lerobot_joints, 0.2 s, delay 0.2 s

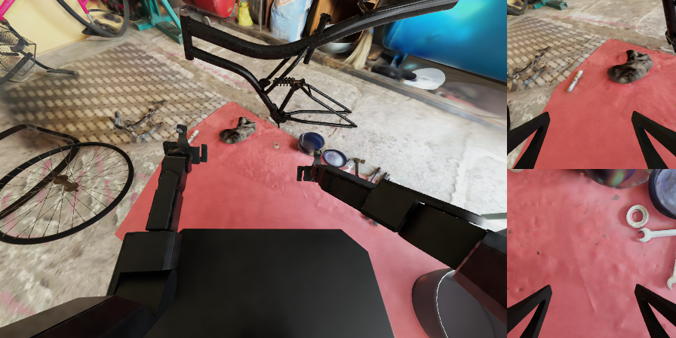R joints -29 26 64 -62 -67 -34 30, 567 -240 93, 39 -3 -92, -9 -100 0, 99. L joints 6 -8 1 86 -1 -1 -33, 611 275 264, 85 10 -51, 2 -99 -16, 99. Torso joints 327. Base. Camera 219 26 770, 49 0 -87, 0 -100 0
{"right_j1.pos": -28.9, "right_j2.pos": 26.4, "right_j3.pos": 64.0, "right_j4.pos": -61.9, "right_j5.pos": -66.8, "right_j6.pos": -34.1, "right_j7.pos": 30.3, "right_grip.pos": 99, "left_j1.pos": 5.9, "left_j2.pos": -8.0, "left_j3.pos": 1.1, "left_j4.pos": 86.1, "left_j5.pos": -1.1, "left_j6.pos": -0.7, "left_j7.pos": -33.5, "left_grip.pos": 99, "t1.pos": 326.9, "forward.pos": 0.0, "left.pos": 0.0, "turn_left.pos": 0.0}

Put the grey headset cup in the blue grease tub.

{"right_j1.pos": -28.9, "right_j2.pos": 26.4, "right_j3.pos": 64.0, "right_j4.pos": -61.9, "right_j5.pos": -66.8, "right_j6.pos": -34.1, "right_j7.pos": 30.3, "right_grip.pos": 99, "left_j1.pos": 5.9, "left_j2.pos": -8.0, "left_j3.pos": 1.1, "left_j4.pos": 86.1, "left_j5.pos": -1.1, "left_j6.pos": -0.7, "left_j7.pos": -33.5, "left_grip.pos": 99, "t1.pos": 326.9, "forward.pos": 18.9, "left.pos": -5.6, "turn_left.pos": 1.4}
